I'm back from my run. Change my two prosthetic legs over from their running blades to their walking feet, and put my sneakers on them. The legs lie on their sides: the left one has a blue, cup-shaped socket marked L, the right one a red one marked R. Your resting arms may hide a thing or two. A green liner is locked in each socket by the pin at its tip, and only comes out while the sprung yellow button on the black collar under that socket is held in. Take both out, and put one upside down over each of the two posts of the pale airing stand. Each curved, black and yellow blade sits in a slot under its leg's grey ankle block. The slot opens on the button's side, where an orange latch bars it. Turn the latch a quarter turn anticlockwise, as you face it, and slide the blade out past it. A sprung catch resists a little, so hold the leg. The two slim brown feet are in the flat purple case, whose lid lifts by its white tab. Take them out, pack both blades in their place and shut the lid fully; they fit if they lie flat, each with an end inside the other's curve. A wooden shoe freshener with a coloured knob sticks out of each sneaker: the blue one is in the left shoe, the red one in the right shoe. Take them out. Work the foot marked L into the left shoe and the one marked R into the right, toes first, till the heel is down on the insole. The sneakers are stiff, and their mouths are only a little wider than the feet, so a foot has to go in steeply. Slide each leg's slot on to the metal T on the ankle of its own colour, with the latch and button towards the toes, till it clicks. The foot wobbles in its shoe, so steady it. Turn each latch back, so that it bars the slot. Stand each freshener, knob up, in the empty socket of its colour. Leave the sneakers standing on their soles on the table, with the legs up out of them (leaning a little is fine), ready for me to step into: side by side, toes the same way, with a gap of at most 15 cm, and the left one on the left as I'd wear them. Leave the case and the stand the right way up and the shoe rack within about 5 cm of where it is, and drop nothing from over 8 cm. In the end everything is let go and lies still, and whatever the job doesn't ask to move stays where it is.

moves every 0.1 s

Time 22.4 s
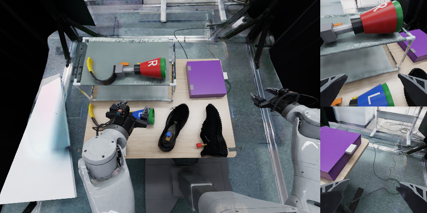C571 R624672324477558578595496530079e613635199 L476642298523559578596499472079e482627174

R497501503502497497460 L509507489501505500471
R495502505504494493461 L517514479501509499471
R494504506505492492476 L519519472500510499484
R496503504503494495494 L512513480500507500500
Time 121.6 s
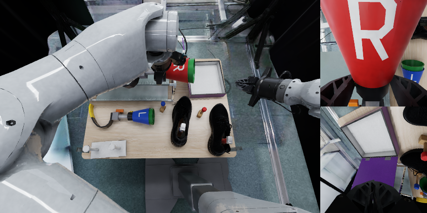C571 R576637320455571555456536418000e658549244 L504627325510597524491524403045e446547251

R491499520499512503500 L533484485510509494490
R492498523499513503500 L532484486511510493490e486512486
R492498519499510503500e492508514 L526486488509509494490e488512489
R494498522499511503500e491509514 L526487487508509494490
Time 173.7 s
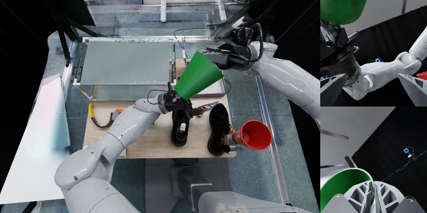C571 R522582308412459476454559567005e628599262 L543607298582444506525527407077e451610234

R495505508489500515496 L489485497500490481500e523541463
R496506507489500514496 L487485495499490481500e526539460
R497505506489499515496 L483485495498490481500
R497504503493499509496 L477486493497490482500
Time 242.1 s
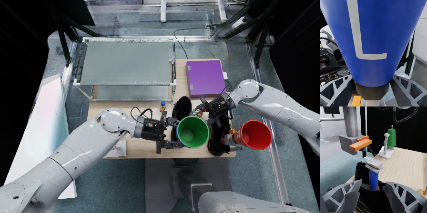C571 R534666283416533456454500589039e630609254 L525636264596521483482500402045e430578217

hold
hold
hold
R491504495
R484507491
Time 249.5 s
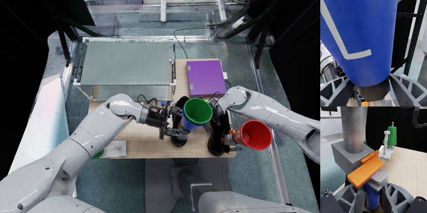C571 R523671278416534458455499589021e625612254 L529640275596519478477498403047e435588228

R500500495 L496501513502496501490
R500500495 L495501513502496501490
R500500495 L495501513502496501490
R500500495 L495501513502496501490
R500500495 L495501513502496501490
R500500495 L495501513502496501490
R500500495 L495501513502496502490
R499500495 L496501513501496502490
R499500495 L494501507502496501490
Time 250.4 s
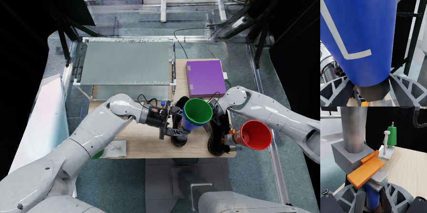C571 R523671278416534458455498589021e625612254 L529640275596519478478499403047e435588228

R500500495 L493501501503496500490
R500500495 L493501497502497500490
R500500496 L495499492
R500500497 L496499490
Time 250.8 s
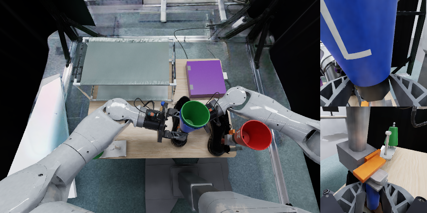C571 R523671277416534457454499589021e625612254 L526640273596519481481501402047e433586225

L497499489501500499490
L498499491
L499500495
L499499496
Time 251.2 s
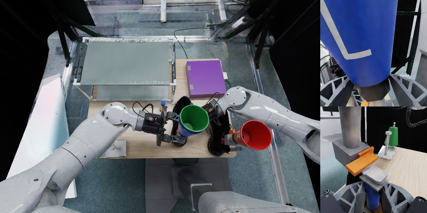C571 R523671277416534457454499589021e625612254 L526640270596518481480502402047e432584223

L499499496
L499500495
L499499494
L499499494
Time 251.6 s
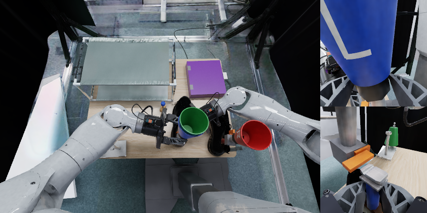C571 R523671277416534457454499589021e625612254 L525640267596519481480502402047e432583222

L499499496
hold
hold
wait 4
L501500502502499498490
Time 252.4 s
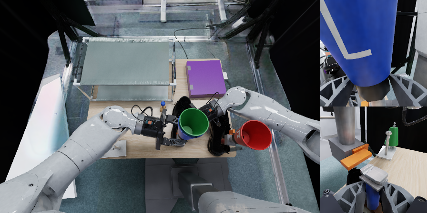C571 R523671277416534457454499589021e625612254 L525640267597518482481503402047e431583221

L501500504503499497490
L501502504502498497490
L501501504502498497490
L501501505502499498490
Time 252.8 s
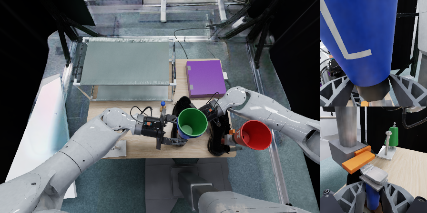C571 R523671277416534457454499589021e625612254 L525640268598515484483508402047e432584221

L501501507501499498490
L502501508
L501501508
L502499510501500500490
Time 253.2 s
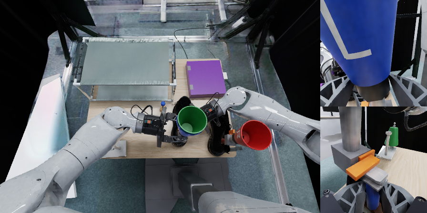C571 R523671277416534457454499589021e625612254 L526641271598513485484508402047e432586223

L502499513
L502499514503500500490
L501499514503499499490
L501498516503498499490
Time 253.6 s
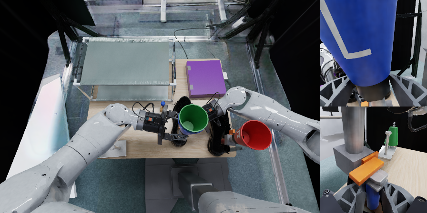C571 R523671277416534457454499589021e625612254 L527641272598513482481510402047e433587225

L501498518502497500490
L499499520502497500490
L498499521503496500490
R499500498 L498499522503496501490
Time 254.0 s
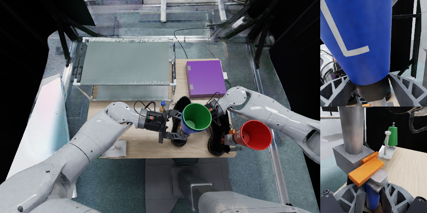C571 R523671277416534458455499589021e625612254 L528640273597512481480510403048e434589226

R499500498 L498499523503495501490
R499500497 L497500523501495501490
R499500497 L496500523498495502490
R499500497 L496500521499495502490
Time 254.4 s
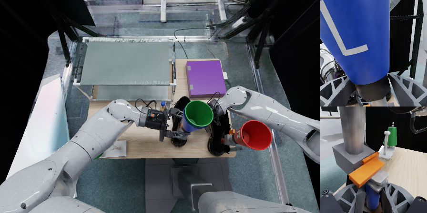C571 R523671278416534458455499589021e625612254 L529640274597512480479507402048e435589227

R499500496 L495500519501495501490
R499501496 L495501519502495501490
R500501496 L495501518502495501490
R500501496 L495501518502495501490
R500501496 L495501518502495501490
R500501496 L495501518502495501490
R500501496 L495501518502495501490
R500501496 L495501518502495502490
R500501496 L495501518502495502490
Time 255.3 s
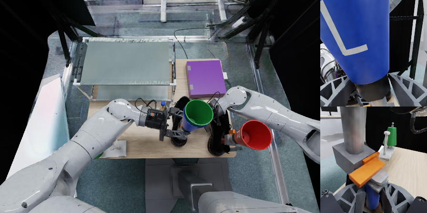C571 R523671278416534458455499589021e625612254 L529640274597512480479507402048e435589227

R500501496 L495501517502495501490
R500501496 L495501517502495501490
R500501496 L495501518502495501490
R500501496 L495501518502495501490
R500501496 L495501518502495501490
R500501496 L494501512502495501490
R500501496 L493501506502495500490
R500501496 L493501501502495500490
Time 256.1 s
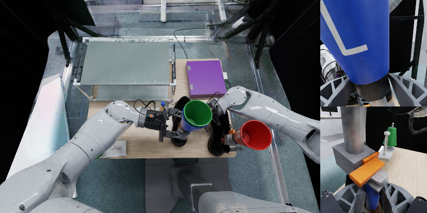C571 R523670278416534458455498589021e625612254 L528640274598511483482508402048e434588226

R500501496 L494501496502496500490
R501501497 L495501493501497499490
R501500498 L497500492
L498500492
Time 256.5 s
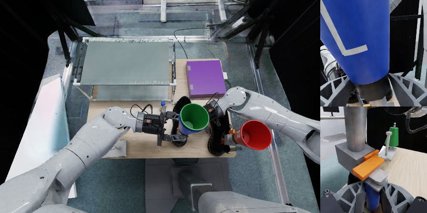C571 R523671276416533457454499589021e625612254 L526640271599510486485510402048e433587223

L499500495
L499500496
L500500495500499499490
L499500494
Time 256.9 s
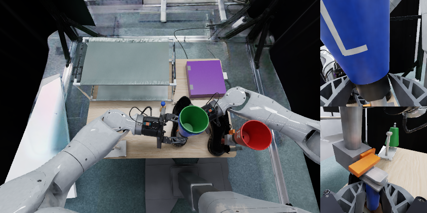C571 R523671276416533457453499589021e625612254 L526640269599510487486510401048e432586222

L499500494
L499500495
L500500496501500499490
L500500498
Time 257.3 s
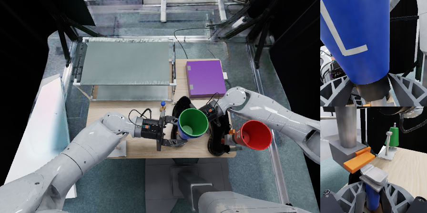C571 R523671276416534457454499589021e625612254 L525640267599509487486511402048e432585221

hold
hold
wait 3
L500500501501500500490
L501499501503500499490
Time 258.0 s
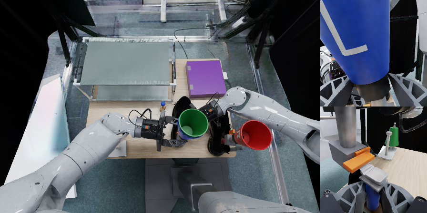C571 R523671276416534457454499589021e625612254 L525640267599509487486512402048e432585221

L501499502504500499490
L501499502504500499490
L502499502504500498490
L502499502504500498490
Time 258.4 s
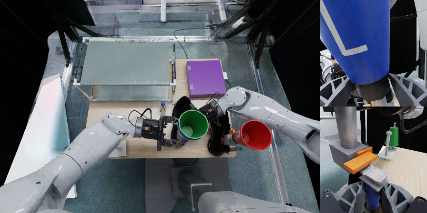C571 R523671276416534457454499589021e625612254 L526640268599507487486518403048e432585221

L502499503505500499490
L501499503505499499490
L501498504503499499490
L502499505
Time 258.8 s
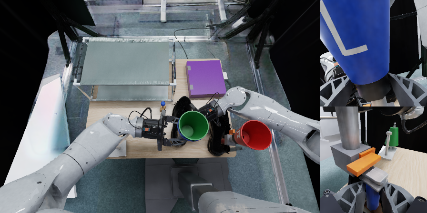C571 R523671276416534457454499589021e625612254 L526640268599507489487523403048e432586221

L502499507
L502499508e503509500
L502499511502500500490e504511501
L502499513
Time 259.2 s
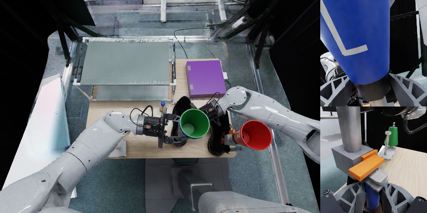C571 R523671277416534457454499589021e625612254 L527640270599507487486524404048e433589222

R499500498 L501498516503499499490
R498500496 L501497517503499499490
R498500496 L501497519503498499490
R497500495 L500497521502496500490
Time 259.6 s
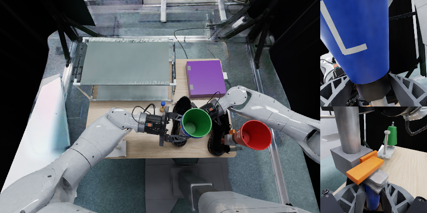C571 R524671278416534458455499589021e625612254 L528640271599506484483525405049e434591223

R497500495 L498497522502496500490
R497500495 L497498523503496500490
R497500494 L498498524503495500490e504509501
R497500494 L497499525503495500490e504509500
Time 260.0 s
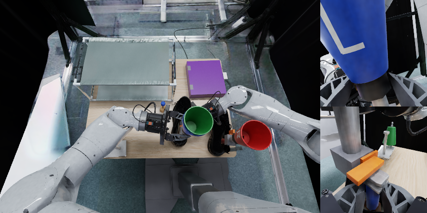C571 R524670279416534458455498589021e625612254 L529640272598505483483527405049e435592224

R497501493 L497499524500495501490
R498501492 L497500523497495501490
R497501492 L497500521498495501490
R498502492 L497500520501495501490
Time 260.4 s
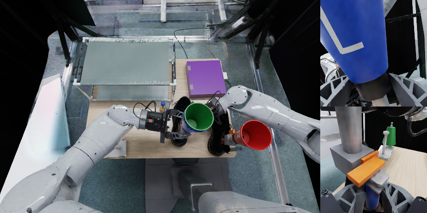C571 R524670279416534459455498590021e626612254 L529639273599505484483523404050e436593224

R497501492 L496500519501495501490
R497501492 L496500519501495501490
R497501492 L496500518502495501490
R497501492 L496501518502495501490
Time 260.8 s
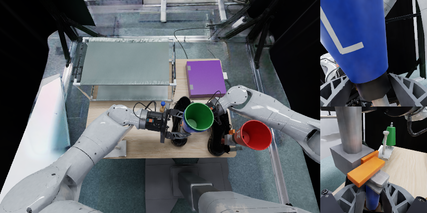C571 R524670279416534459455498590021e626612254 L529639274599505484483523404050e436593224

R497501492 L496500518501495501490
R497501492 L496500518501495501490
R497501492 L496501518501495501490
R497501492 L496500518502495501490
R497501492 L496500518502495501490
R497501492 L496500518501495501490
R497501492 L496500518501495501490
R497501492 L496501518502495501490
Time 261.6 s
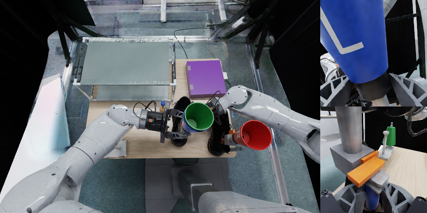C571 R524670279416534459455498590021e626612254 L529639274599505484483523404050e436593224

R497501492 L496501518502495501490
R497501492 L496500518501495501490
R497501492 L496500518501495501490
R497501492 L496500518501495501490
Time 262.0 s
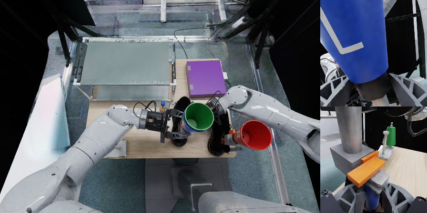C571 R524670279416534459455498590021e625612254 L529639274599505484483523404050e435593224

R497501492 L496500518501495501490
R497501492 L495500512502495501490
R497501492 L494500505502495501490
R497502492 L493500501501496501490
R498502492 L493500498500497501490
